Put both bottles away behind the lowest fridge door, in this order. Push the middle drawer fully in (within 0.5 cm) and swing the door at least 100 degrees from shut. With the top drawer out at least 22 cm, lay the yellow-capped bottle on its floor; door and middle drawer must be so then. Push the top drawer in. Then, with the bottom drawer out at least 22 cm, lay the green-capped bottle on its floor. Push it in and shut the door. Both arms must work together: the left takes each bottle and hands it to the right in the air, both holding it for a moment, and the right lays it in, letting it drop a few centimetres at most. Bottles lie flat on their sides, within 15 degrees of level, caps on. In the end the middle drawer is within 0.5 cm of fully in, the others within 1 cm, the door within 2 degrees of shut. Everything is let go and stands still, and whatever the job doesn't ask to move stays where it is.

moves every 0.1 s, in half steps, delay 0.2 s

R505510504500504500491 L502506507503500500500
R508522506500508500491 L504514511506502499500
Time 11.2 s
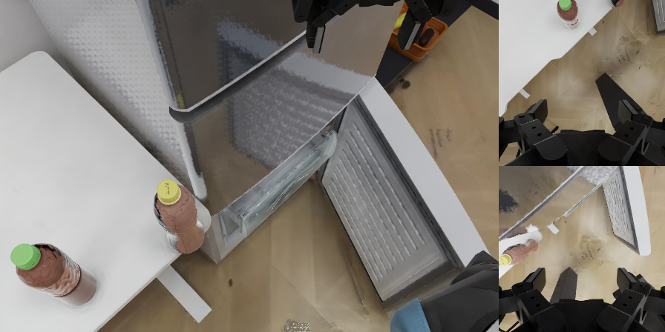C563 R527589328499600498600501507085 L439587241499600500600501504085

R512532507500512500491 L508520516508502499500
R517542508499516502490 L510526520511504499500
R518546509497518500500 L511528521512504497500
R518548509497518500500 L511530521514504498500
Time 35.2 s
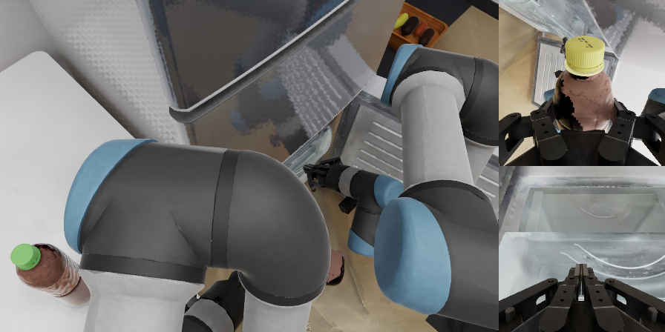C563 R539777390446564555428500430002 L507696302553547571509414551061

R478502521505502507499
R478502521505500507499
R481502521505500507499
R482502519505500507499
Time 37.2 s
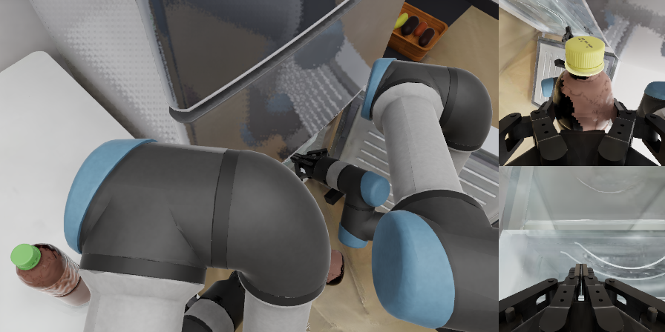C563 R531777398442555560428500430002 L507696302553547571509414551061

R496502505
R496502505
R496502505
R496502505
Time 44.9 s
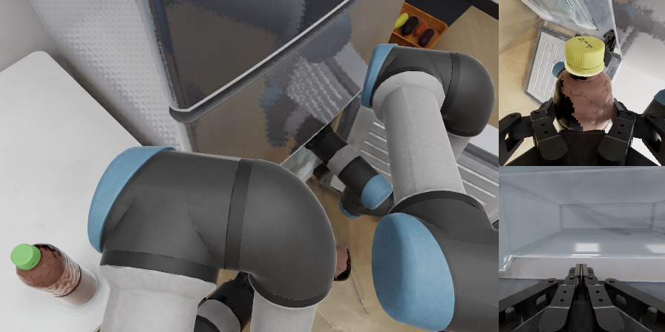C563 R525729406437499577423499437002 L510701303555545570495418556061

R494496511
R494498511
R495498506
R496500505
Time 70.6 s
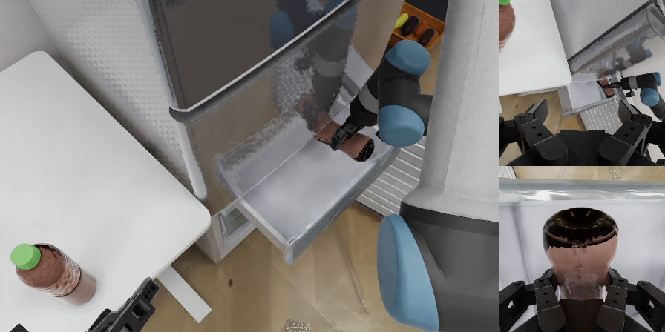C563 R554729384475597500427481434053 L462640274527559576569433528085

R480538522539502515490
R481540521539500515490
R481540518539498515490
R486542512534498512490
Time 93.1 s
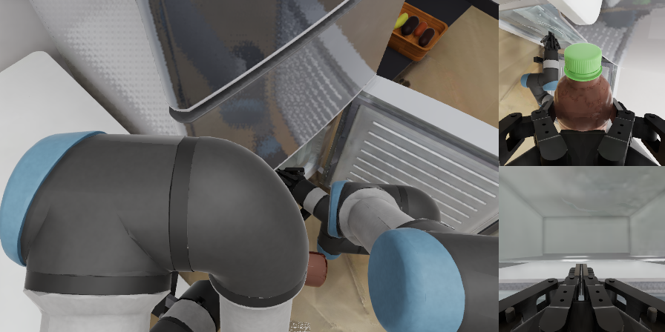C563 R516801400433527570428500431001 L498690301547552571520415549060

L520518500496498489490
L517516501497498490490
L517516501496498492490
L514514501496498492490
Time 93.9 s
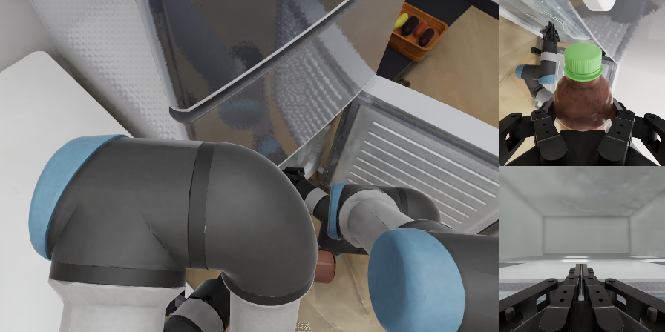C563 R516801400433526570428500431001 L502693302550550571512415551060

L511510499
L510510500498500496490
L510510500
L510510500498498496490
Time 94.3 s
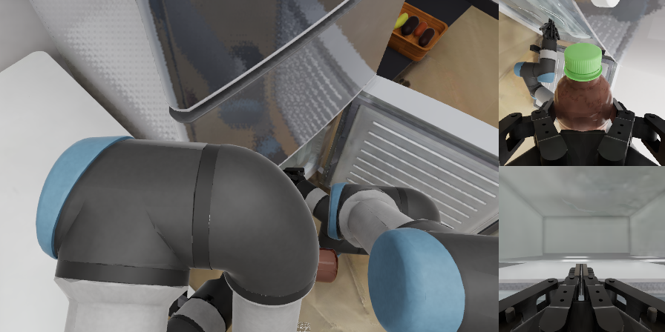C563 R516801400433526570428500431001 L503694302551549571510415552060

L510510500
L508510499498498496490
L508510499
L508510499498500496490
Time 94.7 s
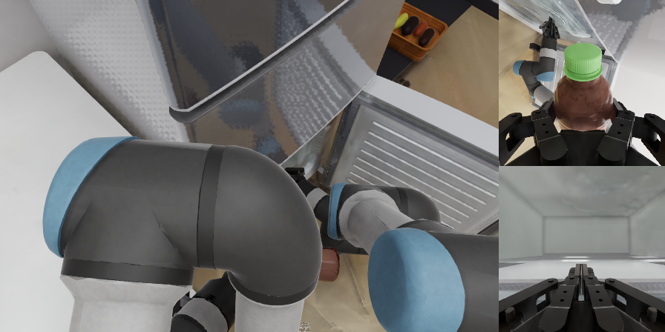C563 R516801400433526570428500431001 L504694303551549571508415552060

L508510499498500496490
L508508499
L507508498
L507506498
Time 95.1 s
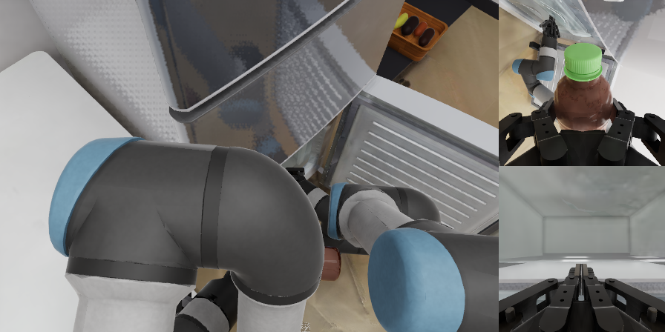C563 R516801400433526570428500431001 L504695303551548571507415553060

L505506497
L504504498
L502504497
L501504498
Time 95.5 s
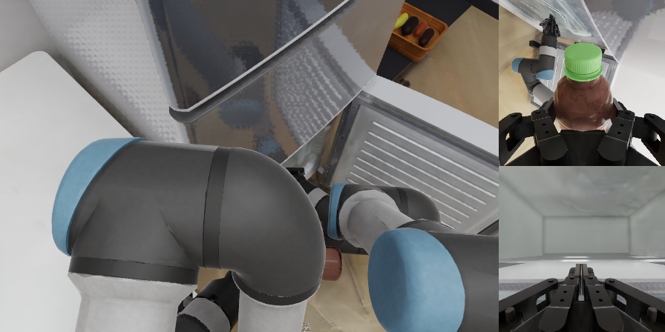C563 R516801400433526570428500431001 L505695303552548571506416553060

hold
hold
hold
hold
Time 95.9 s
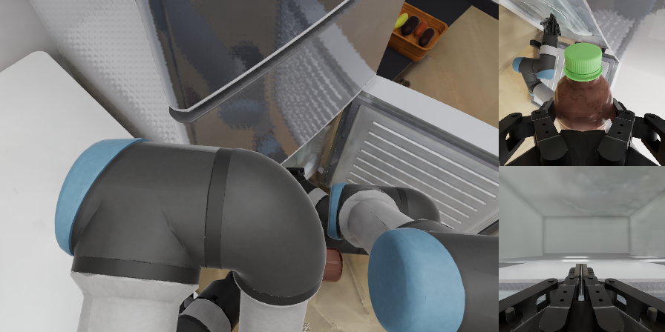C563 R516801400433526570428500431001 L505696302552548571506416553060

hold
R501504498 L509506502498498493490
R501506498 L519514505497496488490
R502506497 L528520507494496482490
R505506497 L532526508493494479490
R507506495 L525520507494496482490
R508506493 L519514505496496489490
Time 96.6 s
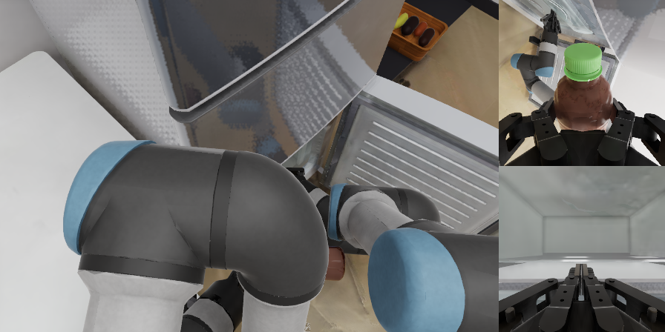C563 R516801400433526570428501431001 L507697303553547571502416554060

R511506489 L510508503498498493490
R516506482 L506504502
R523506477
R528506471
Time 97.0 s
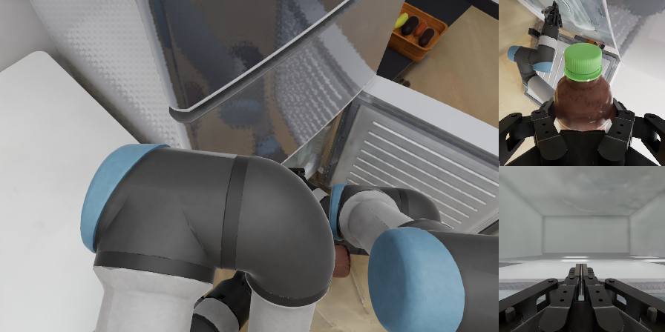C563 R516801400433526570428501430001 L510699304555545570496417556060

R529506469
R529506469
R528506471
R527506473
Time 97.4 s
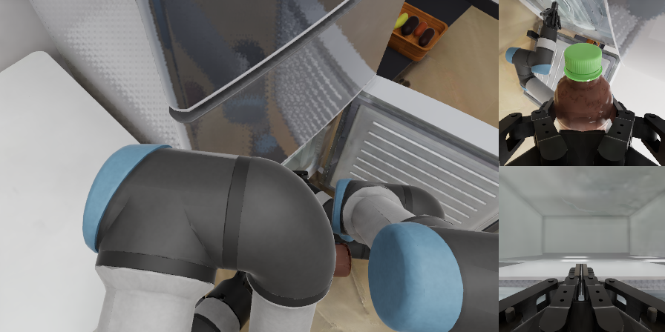C563 R519801397433526570428501430001 L510699304555545570496417556060

R525506474
R524506476
R522506479
R519506479
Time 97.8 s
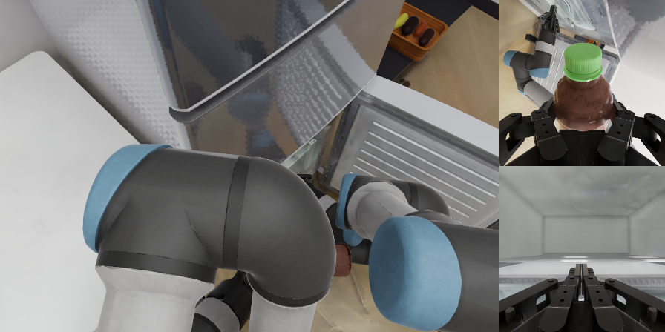C563 R521801394433526569428501430001 L510700304555545570496417556060

R518506481
R516506482
R515506484
R514506486
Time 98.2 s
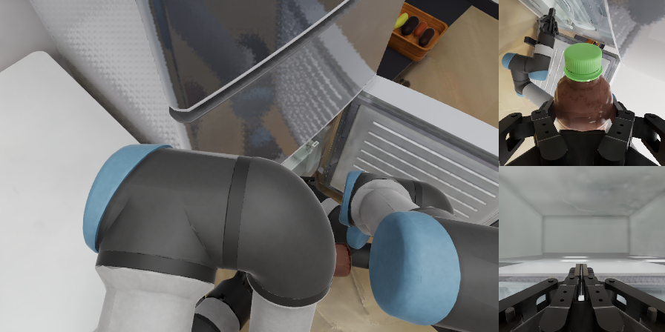C563 R524801392433526569428501430001 L510700304555545570496417556060

R513506487
R510506490
R510506490
R510506490
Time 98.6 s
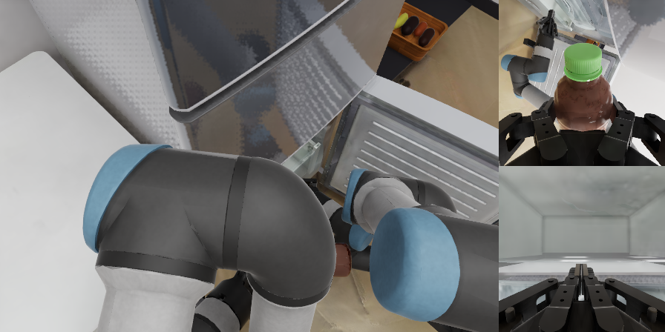C563 R525801391433526569428501430001 L510700304555545570496417556060

R510506490
R510506490
R510504490
R510504490
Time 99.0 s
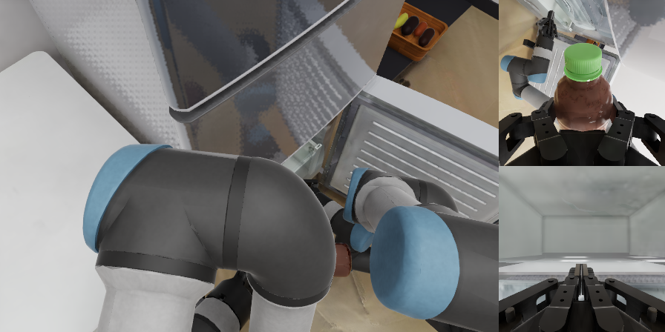C563 R525801390433526569428501430001 L510700304555545570496417556060

R510504490
R509504492
R509504492
R509504492
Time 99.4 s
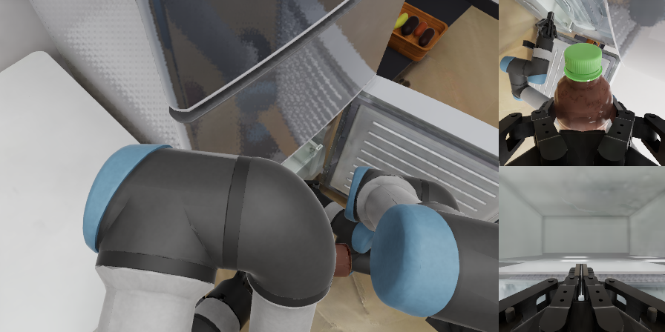C563 R526801389433526569428501430001 L510700304555545570496417556060

R509504492
R508504493
R505504494
R504504495
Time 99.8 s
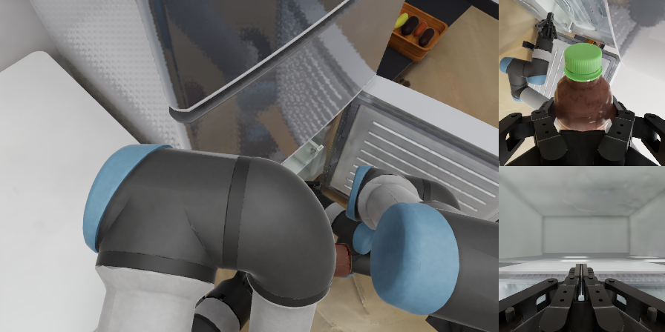C563 R527801389433526569428501430001 L510700304555545570496417556060

R504504495
R504504495
R504504495
R502504497
R502504497
R502504497
R501500498495500496499
R500496500491500493499
R495490506483500486499
R489484511476500479499
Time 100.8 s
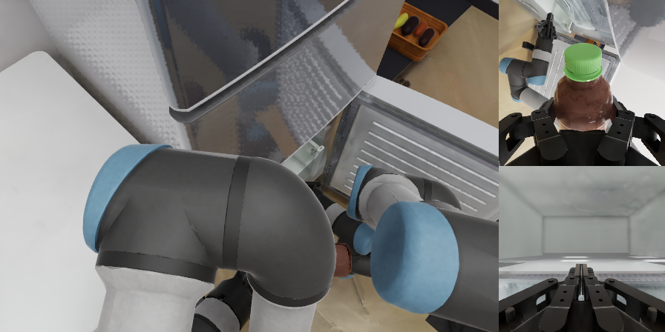C563 R527801388433526569428501430001 L510700304555545570496417556060

R482484519473500473499
R476486524469500471499
R472490529469500468499
R471492531468500467499
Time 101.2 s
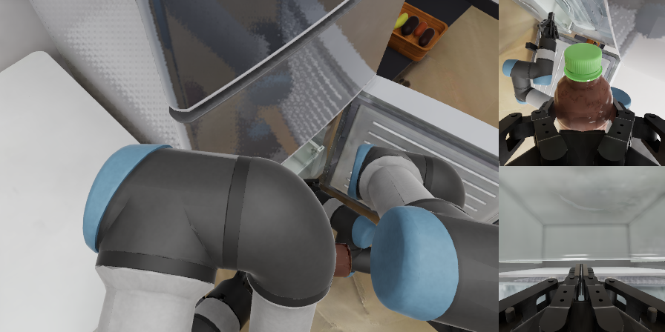C563 R526800389436537567428500431001 L510700304555545570496417556060

R472502529469500468499
R473512527469500471499
R477522523473500473499
R481528521474500475499
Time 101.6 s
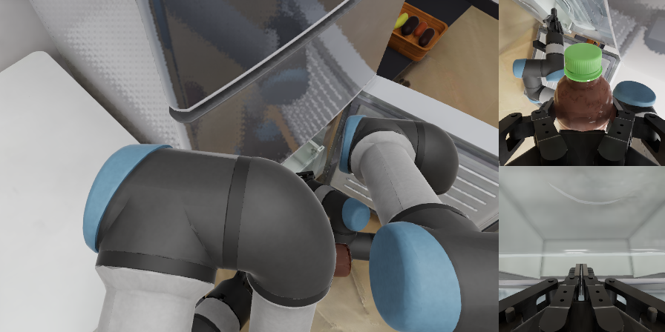C563 R523800393442556560428500431001 L510700304555545570496417556060

R495524506479498478499
R509516492484498482499
R520508480486498486499
R527504473487500487499
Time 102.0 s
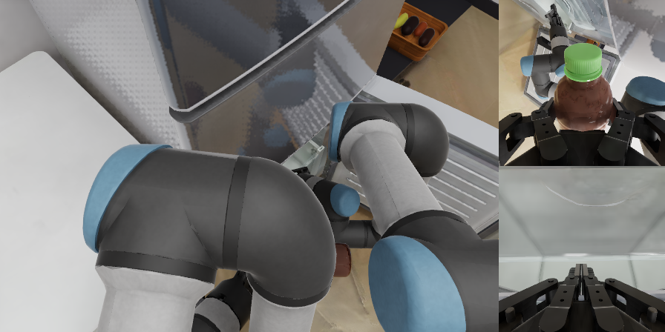C563 R521803395448567553428500431001 L510700304555545570496417556060

R532500469489500489499
R536500467489500489499
R537500466490500490499
R536500467490500490499
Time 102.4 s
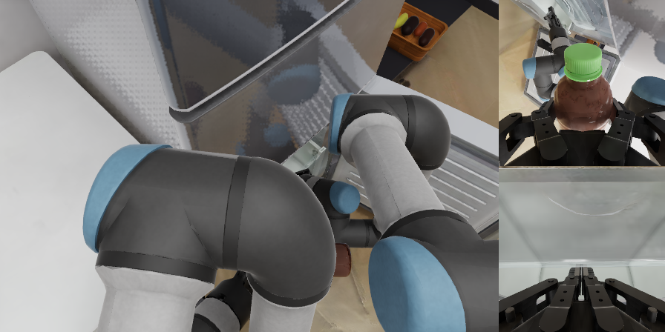C563 R524804391452572550428500431001 L510700304555545570496417556060

R536500467492500491499
R536500467492500491499
R537500466493500492499
R537500466492500494499
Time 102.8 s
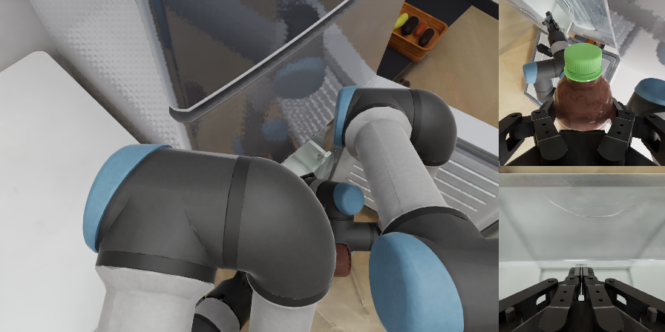C563 R528804387455576547428500430001 L510700304555545570496417556060

R538500464492500494499
R538500464492502494499
R538500464492502494499
R537500466494502495499
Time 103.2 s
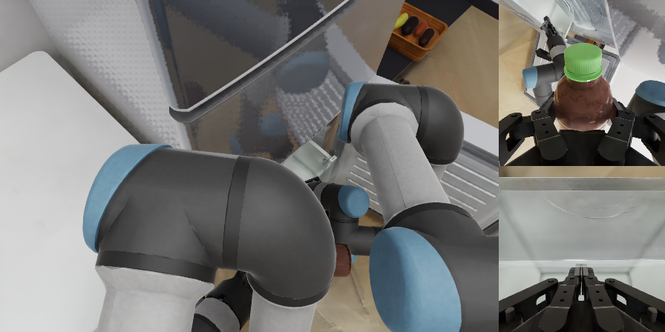C563 R531804384456578545428500430001 L510700304555545570496417556060

R537500466495500493499
R537500466495500493499
R538500464495500493499
R538500464493500492499
